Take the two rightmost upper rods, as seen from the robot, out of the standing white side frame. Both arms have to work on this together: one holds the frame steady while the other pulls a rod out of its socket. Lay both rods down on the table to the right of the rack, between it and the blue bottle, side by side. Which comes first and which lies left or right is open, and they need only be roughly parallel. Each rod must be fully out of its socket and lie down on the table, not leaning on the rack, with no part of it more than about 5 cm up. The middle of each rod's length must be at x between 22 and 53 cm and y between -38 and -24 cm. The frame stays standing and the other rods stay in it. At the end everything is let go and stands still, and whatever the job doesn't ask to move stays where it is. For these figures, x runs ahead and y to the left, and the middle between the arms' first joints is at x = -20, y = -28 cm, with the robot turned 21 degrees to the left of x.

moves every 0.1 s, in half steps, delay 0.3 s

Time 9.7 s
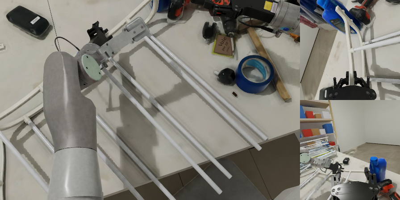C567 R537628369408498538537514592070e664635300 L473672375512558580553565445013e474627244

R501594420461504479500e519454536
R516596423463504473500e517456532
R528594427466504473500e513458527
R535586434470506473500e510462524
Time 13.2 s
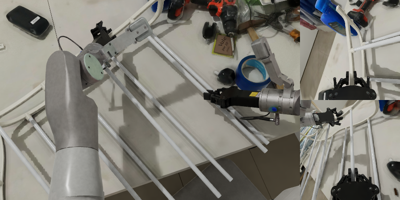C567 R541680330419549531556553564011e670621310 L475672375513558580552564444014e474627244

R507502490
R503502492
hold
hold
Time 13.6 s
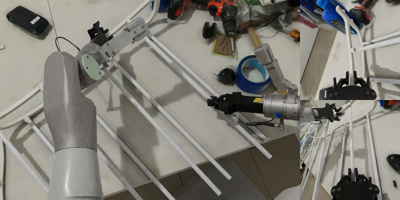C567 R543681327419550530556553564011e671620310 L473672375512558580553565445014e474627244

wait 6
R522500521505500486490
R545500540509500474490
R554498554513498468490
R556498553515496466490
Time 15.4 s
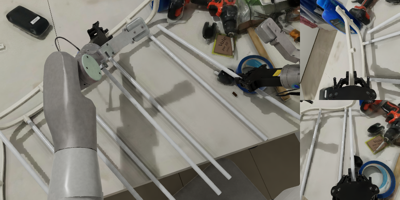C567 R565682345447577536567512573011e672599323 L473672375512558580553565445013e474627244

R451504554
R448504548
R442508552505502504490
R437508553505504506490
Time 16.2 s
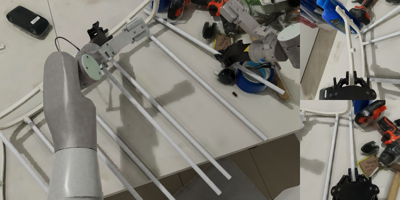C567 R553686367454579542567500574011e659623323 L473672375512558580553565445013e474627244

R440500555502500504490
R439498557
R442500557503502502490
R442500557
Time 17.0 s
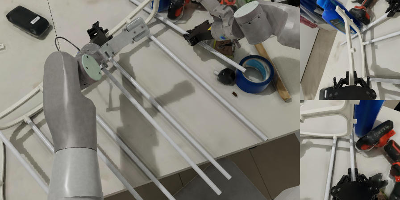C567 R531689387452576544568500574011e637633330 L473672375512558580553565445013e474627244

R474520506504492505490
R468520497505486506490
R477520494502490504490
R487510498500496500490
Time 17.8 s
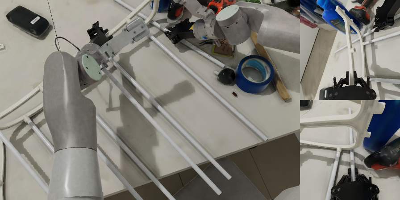C567 R518696393443569544561501579011e627634332 L473672375512558580553565445013e474627244

R503502502
R503502502
R511460495
R518418488
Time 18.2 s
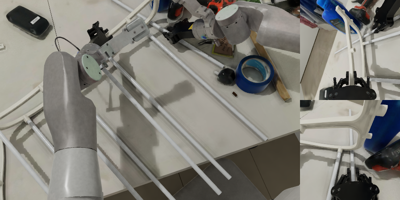C567 R518695393442569543561501580018e627634333 L473672375512558580553565445013e474627244

R528390486502500501520
R538390478503500500520
R528436488503500500514
R511478498
R506504502
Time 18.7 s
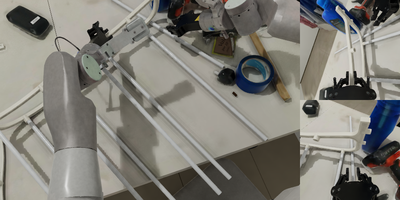C567 R521683390443570543561501579023e632631333 L473672375512558580553565445013e474627244

hold
hold
hold
R497502488e498504496
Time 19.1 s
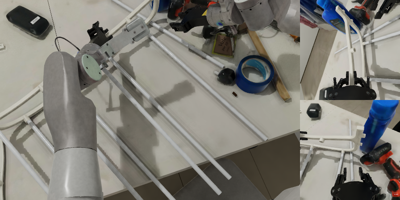C567 R524675388443569543561500580037e636630333 L473672375512558580553565445013e474627244

R480510449498500503500e497516488
R459516389491498509500e494532474
R449522332485494511500e493546458
R450514296481496513500e494556444
R464500277475498514500e495558432
R480484268468502517500e498556424
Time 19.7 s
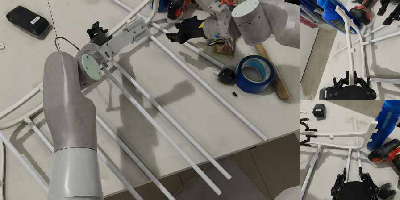C567 R520676376441568542561504579037e636634330 L473672375512558580553565445013e474627244

R500470282465504514500e500552421
R515460306463506510500e500544421
R525456343465506507500e502534430
R526460383472504504500e502524442
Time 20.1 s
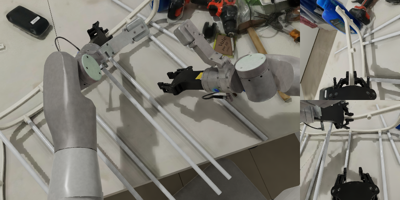C567 R514675335435569532561523576037e635644318 L473672375512558580553565445013e474627244

R517474429483504503500e503514462
R506488467492502501500e500506483
R501498491
hold
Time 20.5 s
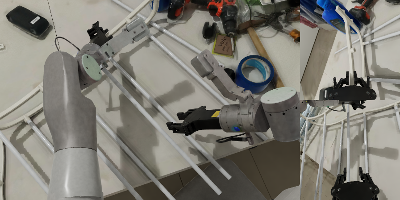C567 R519668309433571521563539567037e636650306 L473672375512558580553565445013e474627244

hold
hold
hold
R494512501495500511500
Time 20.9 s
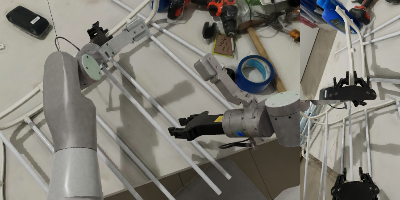C567 R519666305433571519563542565037e636650304 L473672375512558580553565445013e474627244

R487524501490502525500
R492546504488502523500
R492556501488502521500
R485560497493502513500
R484558488
R485540484497500500500
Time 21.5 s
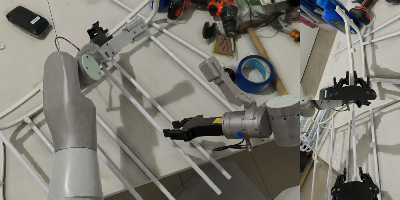C567 R515670304421560515554557562037e643648303 L473672375512558580553565445013e474627244

R489516492499500502463
R497504498500500500463
R498500499500500500474
R500500500500500500490
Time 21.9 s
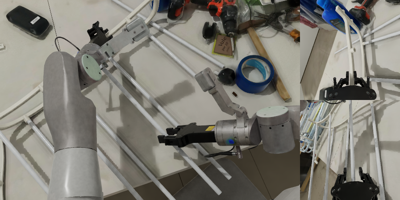C567 R513678303419557514553560560037e645648301 L473672375512558580553565445013e474627244

R500500500500500500490
R498500499500500500490
R505500494
R512502487
R517504480
R519508474
R514508473 L496500499
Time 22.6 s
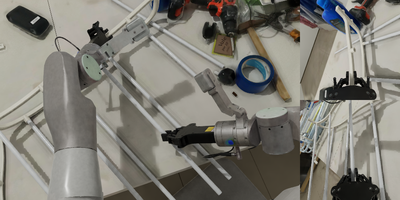C567 R513678303419557515553560560011e645648300 L473672375512558580553565445013e474627244

R514510471 L493500500
R512508477 L496500499
R509504487
R510502490
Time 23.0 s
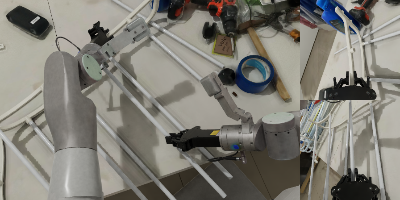C567 R515679300419557515553560560011e648647299 L473672375513558580553564445014e474627244

R510502490
R511502488
R506500492
R504500495
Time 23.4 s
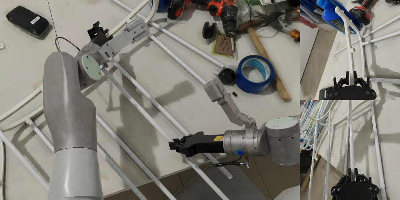C567 R517680298419557514553560560011e649646299 L473672375512558580553564445013e474627244

hold
hold
hold
hold
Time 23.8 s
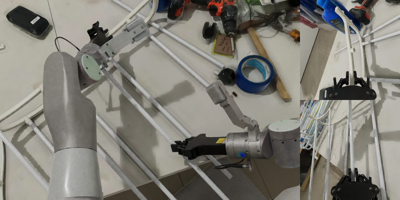C567 R518680296419557514553560560011e650646299 L473672375512558580553565445013e474627244

R507502527493496490490
R516502556485492477490
R508492560496498485490
R514486559503500490490
R533496553499496484490
R535494565503498485490
R541494559509498487490
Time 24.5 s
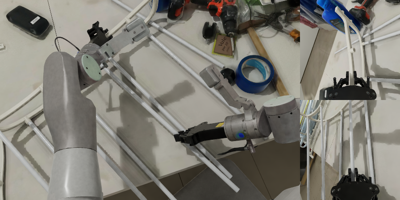C567 R521681303426567506558558557010e649644304 L473672375512558580553565445013e474627244

R549496555509498487490
R557498558511498485490
R558498557513498485490
R560498553515498483490
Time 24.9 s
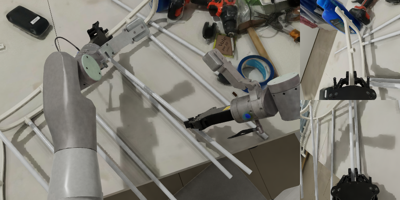C567 R528680311432573505561552559010e651641309 L473672375512558580553565445013e474627244

R562500550513498485490
R540500534509498491490
R543502533508498489490
R552502538509498487490
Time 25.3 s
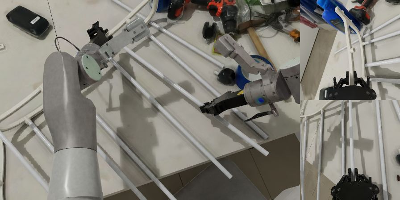C567 R539680322440579510565541564010e658633314 L473672375512558580553565445013e474627244

R562500550515498486490
R544502532510498490490
R543502533509498487490
R551500542511498485490
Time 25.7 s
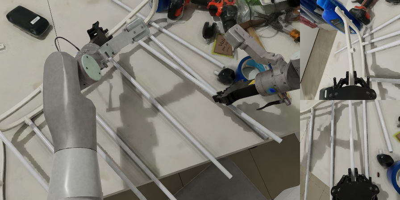C567 R549680330447583516567530567011e663624318 L473672375512558580553565445013e474627244

R560498553513498485490
R541500532510498490490
R535502537509498487490
R537504551510498483490
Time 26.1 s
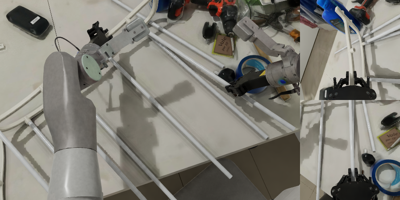C567 R559680338453586521568520570011e668615320 L473672375512558580553565445013e474627244

R534500559511500485490
R504502562510498490490
R482508569508496489490
R475504556506500495490
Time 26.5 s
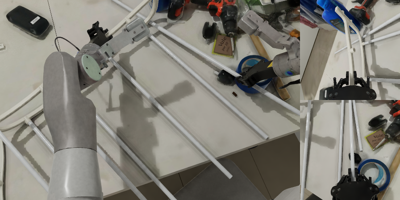C567 R566681344461589525568510573011e669609322 L473672375512558580553565445013e474627244

R458500548
R449508550505500504490
R437510556505500504490
R459504532
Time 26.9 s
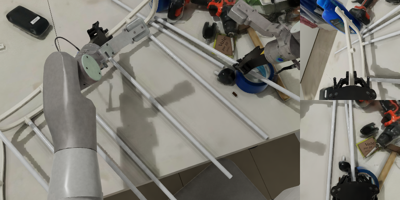C567 R565683356467590529567500574011e664616324 L473672375512558580553565445013e474627244

R458502534502500504490e465512521
R451506544504502505490e457512526
R440506555504502505490
R456500537
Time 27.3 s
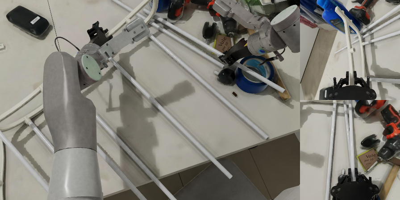C567 R557685363466589530567500574011e656624326 L473672375512558580553565445013e474627244

R456500537
R448502544500502503490
R440502553e440500531
R456500537e462488529
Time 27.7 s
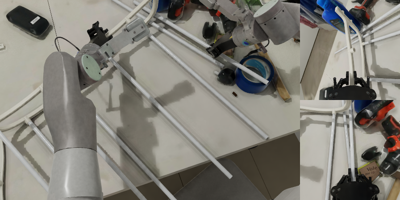C567 R548687372465588532567500574011e647627330 L473672375512558580553565445013e474627244

R457496543503502502490
R449498550
R443500555502500504490
R461496536e463486520
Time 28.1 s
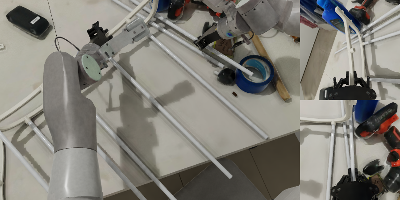C567 R539688380464587533568500573011e638628334 L473672375512558580553565445013e474627244

R469502529501498506490e476482520
R469508532504496505490
R473510537506498505490
R477506518
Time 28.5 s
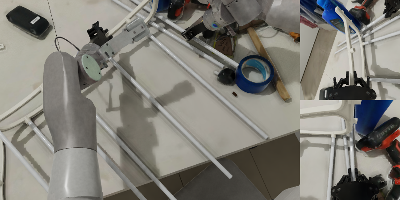C567 R531689387462586533567502574010e629627338 L473672375512558580553565445013e474627244

R488510513502494504490
R492514514502492504490
R498516516504494501490
R501510516504496501490
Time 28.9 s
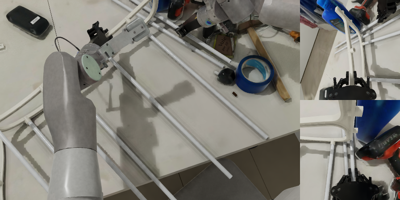C567 R526691392458584534565502576010e626626339 L473672375512558580553565445013e474627244

R499508512503496502490
R501508513503496502490
R501510513503496502490
R500506510
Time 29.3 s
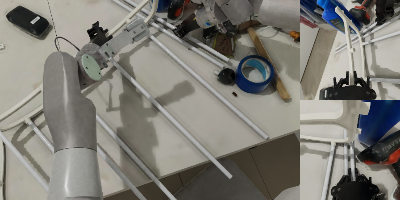C567 R525694394455583534562501579010e626625340 L473672375512558580553565445013e474627244

R501504508
R499502504
R499502504
hold
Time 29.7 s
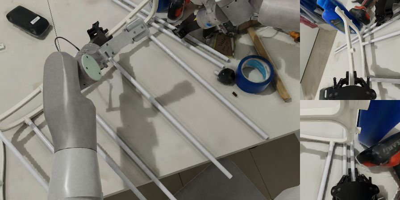C567 R525696395453582534560501580010e626625340 L473672375512558580553565445013e474627244

hold
hold
hold
hold
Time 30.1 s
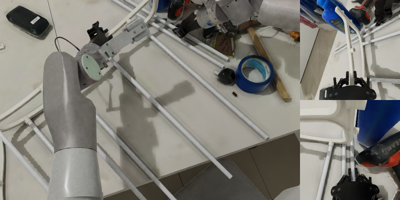C567 R525696396453581534560501580011e626625340 L473672375512558580553565445013e474627244

hold
R498500499500498500514 L500500500500500500529
R498500499500498500507 L500500500500500500529
R500500500500500500505 L500500500500500500524
L500500500500500500508
hold
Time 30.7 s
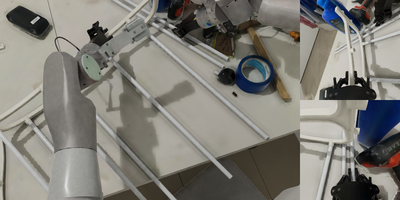C567 R525696396453581534559501580011e626625340 L473672375512558580553565445016e474627244

hold
hold
hold
R504490498 L498494496
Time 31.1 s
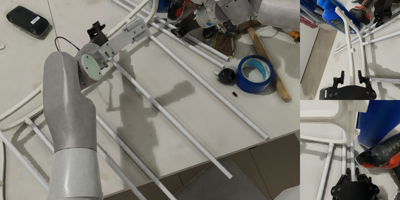C567 R525696396453581534559501581017e626625340 L473672375512558580553565445041e474627243

R506478495 L499488492
R508468496 L498484489
R508466499 L498484489
R508468499 L498484489
R507468497 L498484489
R507466497 L499482487
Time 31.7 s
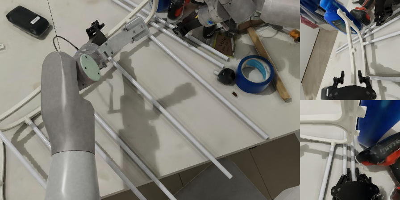C567 R526692395453582534559501580017e627624340 L473670374512558580553565445041e473627242

R506474499 L500488490
R507476497500500500521 L499484494
R509474494500500500521 L501478496
R511468495502500501515 L500470497
